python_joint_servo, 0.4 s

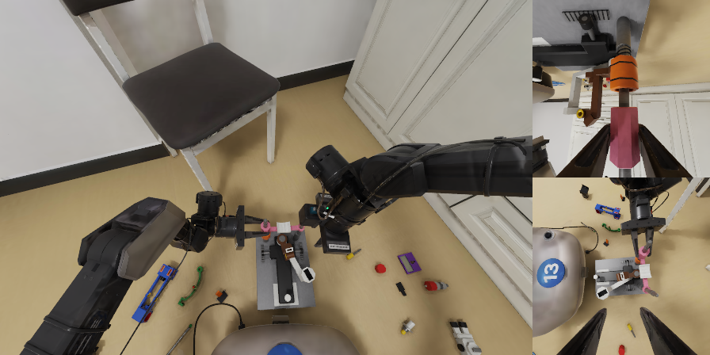R joints 36 123 -98 37 -6 -57, 349 -75 365, -7 19 -98, 100 -2 -7, 40. L joints -15 157 -93 -40 -64 -129, 407 43 227, 4 -97 -24, 100 4 -1, 28. Camera 230 40 823, 51 0 -86, -1 -100 0
right.servo_j([0.636, 2.142, -1.703, 0.653, -0.098, -0.989])
right.gripper.move(0.040)
left.servo_j([-0.258, 2.743, -1.631, -0.698, -1.115, -2.259])
left.gripper.move(0.028)

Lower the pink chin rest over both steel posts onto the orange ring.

left.servo_j([-0.254, 2.792, -1.693, -0.671, -1.120, -2.254])
left.gripper.move(0.012)
